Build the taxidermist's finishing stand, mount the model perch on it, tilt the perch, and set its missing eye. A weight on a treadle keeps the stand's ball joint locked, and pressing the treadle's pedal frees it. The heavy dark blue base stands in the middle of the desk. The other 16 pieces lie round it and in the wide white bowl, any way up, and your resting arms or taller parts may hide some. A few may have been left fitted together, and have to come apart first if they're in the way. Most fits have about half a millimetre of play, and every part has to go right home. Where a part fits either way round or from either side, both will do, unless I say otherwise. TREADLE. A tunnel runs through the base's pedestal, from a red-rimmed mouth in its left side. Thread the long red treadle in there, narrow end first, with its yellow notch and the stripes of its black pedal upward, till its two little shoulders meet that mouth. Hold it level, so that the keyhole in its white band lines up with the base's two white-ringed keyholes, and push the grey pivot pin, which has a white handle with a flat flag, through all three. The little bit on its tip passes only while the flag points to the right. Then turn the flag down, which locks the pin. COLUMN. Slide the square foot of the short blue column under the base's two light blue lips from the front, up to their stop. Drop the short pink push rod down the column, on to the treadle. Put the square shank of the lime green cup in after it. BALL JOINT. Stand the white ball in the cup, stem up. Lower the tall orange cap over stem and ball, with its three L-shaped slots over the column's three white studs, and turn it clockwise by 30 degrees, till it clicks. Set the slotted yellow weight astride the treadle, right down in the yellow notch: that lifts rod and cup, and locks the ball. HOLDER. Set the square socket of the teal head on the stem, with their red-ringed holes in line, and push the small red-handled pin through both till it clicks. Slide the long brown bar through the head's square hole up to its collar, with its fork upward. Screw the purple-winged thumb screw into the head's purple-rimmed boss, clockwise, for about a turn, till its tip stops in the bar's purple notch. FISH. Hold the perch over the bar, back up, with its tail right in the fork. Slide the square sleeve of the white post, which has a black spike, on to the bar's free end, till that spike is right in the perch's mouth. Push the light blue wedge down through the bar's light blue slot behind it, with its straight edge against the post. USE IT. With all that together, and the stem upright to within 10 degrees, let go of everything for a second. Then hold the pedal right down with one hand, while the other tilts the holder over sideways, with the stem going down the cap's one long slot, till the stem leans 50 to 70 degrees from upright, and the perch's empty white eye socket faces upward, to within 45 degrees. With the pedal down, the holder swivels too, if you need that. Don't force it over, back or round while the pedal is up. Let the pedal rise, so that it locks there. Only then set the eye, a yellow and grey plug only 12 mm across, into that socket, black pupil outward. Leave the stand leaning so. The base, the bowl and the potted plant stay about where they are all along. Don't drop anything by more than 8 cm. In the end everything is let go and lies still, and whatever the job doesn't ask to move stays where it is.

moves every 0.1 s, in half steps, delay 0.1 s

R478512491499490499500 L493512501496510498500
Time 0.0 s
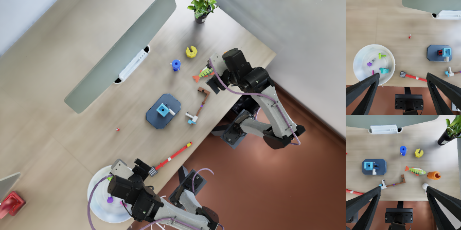C585 R540719313463588531565501576090 L452720211464588530563499578090

R455526482497480497500 L487524504492522497500
R436538470497472494468 L481534506487532495500
R429544465499468496468 L480538508489536494500
R430540467500468497483 L483534508490536495500
R433538464502468496483 L486530508493536496494
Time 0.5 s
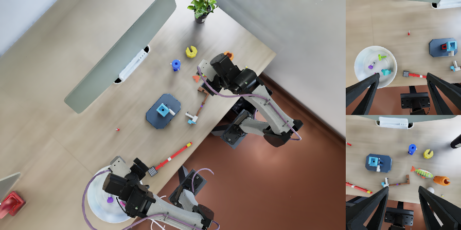C585 R531726308462590522553502585059 L449725212470591528573503569090

R433536461503468497483 L488530508493536496494
R432540454502466496491 L488532508495538494500
R454528469501478499500 L493522507497528497500
R456528467501478499500 L494522505499528496493
R456532459501476499500 L494522505499530496493
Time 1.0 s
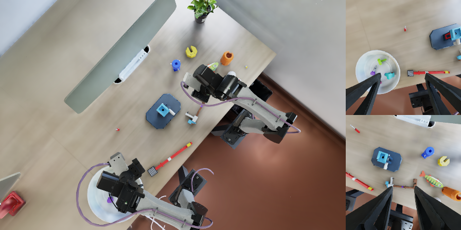C585 R519734299461591513535501594042 L446730213478593528585504553081

R448540444502468496500 L491532505499534493500
R460532458502476496500 L494526505500528494500
R463530458503476497500 L494526505500528494494
R465532451501474499500 L497526506503530494494
R460540436502470496500 L494534505500534492500
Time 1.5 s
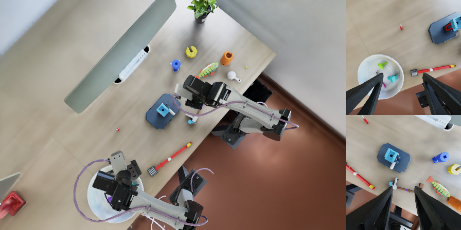C585 R512740290462592507520501598042 L443735213484594529592504540074

R469532452500476497500 L496528504502526493500
R471534451500476497500 L498528504503528492500
R474534445501476499500 L498528504504530493500
R470542427502468496500 L497534503505534490500
R478534444502476496500 L501528504503528492500
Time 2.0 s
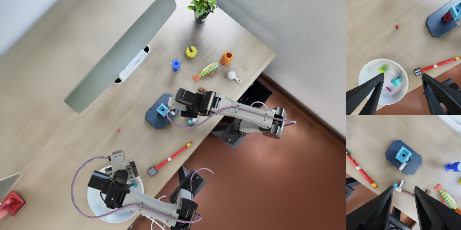C585 R507747278463593500503501600042 L441740213491595530597502524072

R482534448503478497500 L501528504506528492500
R485534443503476497500 L501526504507530493500
R486542426502470496500 L500532503509534492500
R486534444502476496500 L503528503507526490500
R491534446502476496500 L504528504507528490500
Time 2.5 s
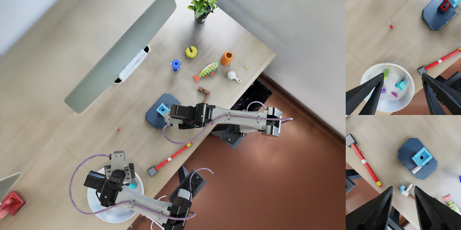C585 R504754266467594495486500599042 L439746213497595531600500508072

R494536440503476497500 L507528504509530492500
R498544422502470496500 L506534503510532490500
R501536442502476496500 L507526502510526490500
R503534445502476496500 L507528502512526489500
R505536441503476497500 L510530502512530489500
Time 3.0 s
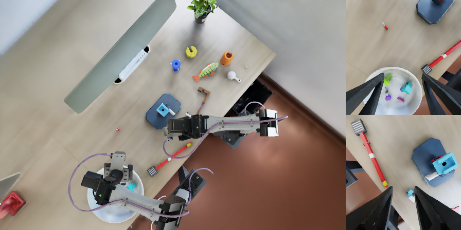C585 R503761254471595491470500596042 L437751213504594533600499492072

R510544423502470496500 L510536502513532488500
R508536441502476496500 L511528503512526489500
R510536447503478497500 L511526503513526491500
R515538442503476497500 L511526503516528491500
R522548427503470494500 L511534503517530489500
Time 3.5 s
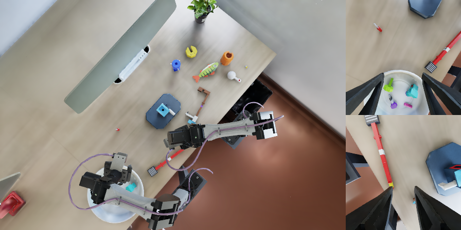C585 R505768242474596487456500590042 L436756213511593535597498475072

R517538445502476496500 L513530502515524489500
R513546455503480497500 L514530503516526491500
R508550462501484499500 L517530503519526491500
R510558458501482499500 L517534503519526488500
R508552462501484499500 L518532502516522488500
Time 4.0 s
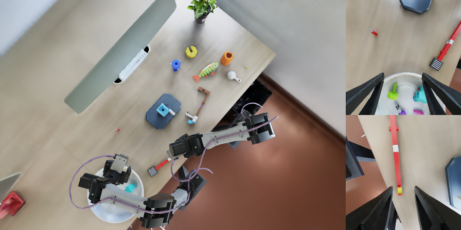C585 R509778231480597485443501582042 L434763213517591538591500459072

R502530476500490500500 L521532508516520488500
R496512487500494503500 L525530512515516489500
R496504493 L526530514513512488500
R502504496 L525528512512510489500
R506504497 L524524514512508489500
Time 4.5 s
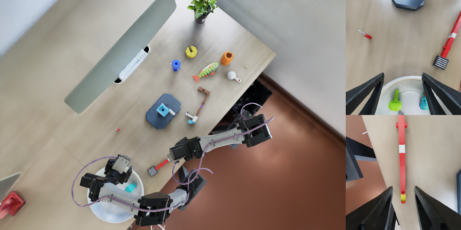C585 R508781228479596484441500581042 L435768213521589540587502451072

R507506496 L524522514510508488500
R507506496 L524520514510508488500
R507504499 L525522515510508488500
R504504502 L526518514509506486500
R503502503 L525512512509504486500
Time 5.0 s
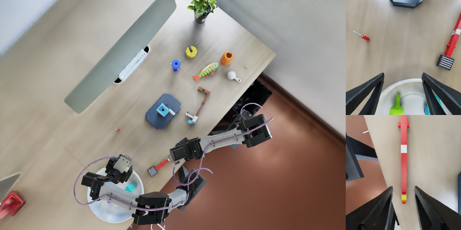C585 R509782228479596484439500580042 L435772214522589541585504447072

L524506511509502486500
L525504509508502485500
L527504508506500486500
L527504508505500485500
L525504507505500485500
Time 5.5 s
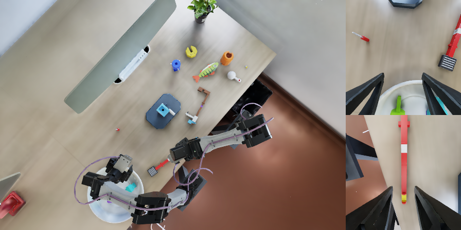C585 R509782228479597484439500579042 L435773214523588542584504446072

L520500503503500489500
L515498502502500493500
L508496500
L506496500
hold
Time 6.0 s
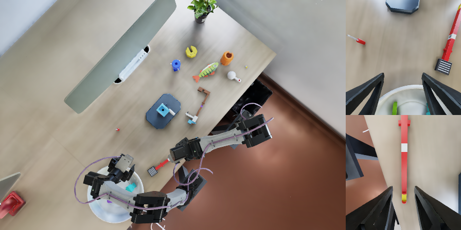C585 R509782228480597484439500579042 L438773215528585544585500447072

hold
hold
R493518496
R488530493
R483538491
R485526492
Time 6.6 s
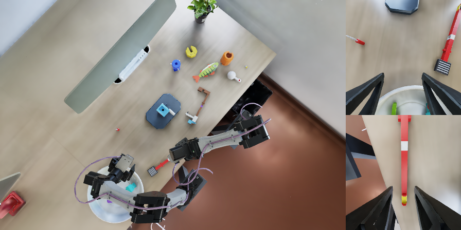C585 R509785228482597485439501579042 L438773215528585544584500446072

R483518491497502506500 L497498500
R482512489496502507500 L497498500
R485516490497502506500 L497498500
R488518490 L496498498
R488516490 L496498498
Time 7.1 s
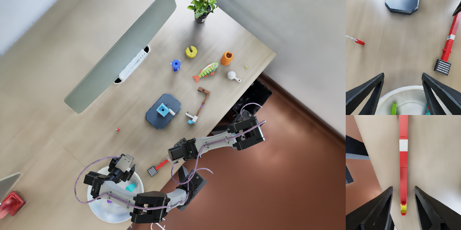C585 R508790227482597485439501579042 L439773215528585544584500446072

R488516490 L496498498
R488514490497502506500 L497498500
R490508490 L497498500
R492502491
R492498491
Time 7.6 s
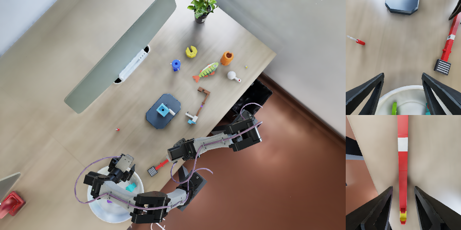C585 R507793227482597485439501579042 L438773215528585544584500446072

R493498490
R495498491
R496500493
R497500497
hold
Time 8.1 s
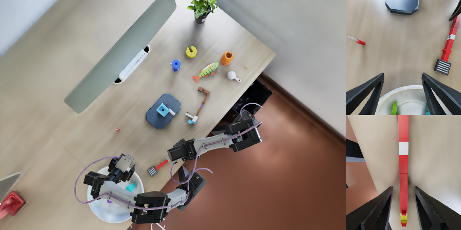C585 R507793226480597484440501580042 L438773215528585544584500446072

hold
R500500500500500500460
R500500500500498500460
R500500500500498500480
R500500500500498500487
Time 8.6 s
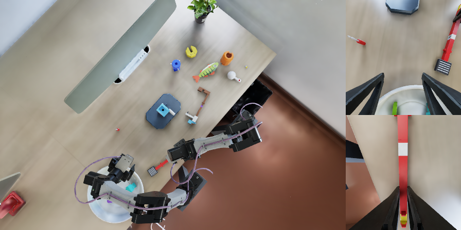C585 R506793226480597484440501580014 L438773215527585544584501446072

R500500500500500500487
R500500500500500500487
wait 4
R500480503
R498460507
R485450531501496499490
R468440554501490501490
R461440561500488503490
R443444553498484504490
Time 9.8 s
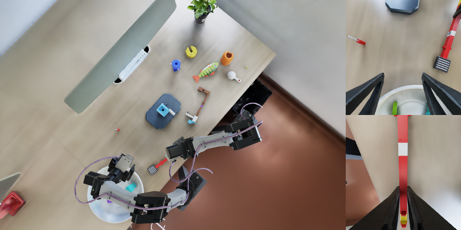C585 R504789233482597487439500579014 L438773215527586544584501446072

R431448534497478503490
R419454524494474503490
R443474515494478500490
R453484522496478496490
R448482524496476496490
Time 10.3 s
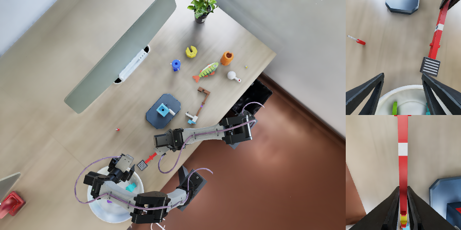C585 R491783239481597485432498574014 L438773215527586544584501446072

R440480523494478497490
R431478532494478500490
R434480535493476498490
R454486524494480497490
R462490524493480498490
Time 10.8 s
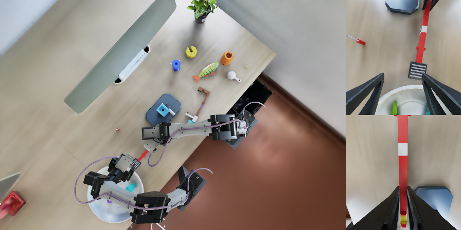C585 R477782245483597484424497565014 L438773215527586544584501446072

R471490524492480497490
R471488519492482497490
R471490522493486498490
R477490519493486498490
R481490515492488500490
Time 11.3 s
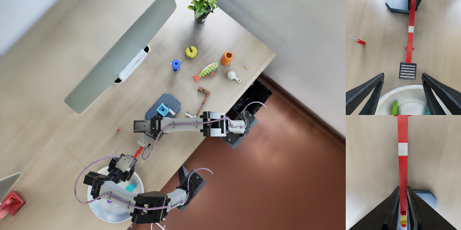C585 R469783251485597483418498558014 L438773215527586544584501446072

R487490512492490500490
R491490511490492498490
R488488511492492500490
R487490509492492500490
R488490511492494500490
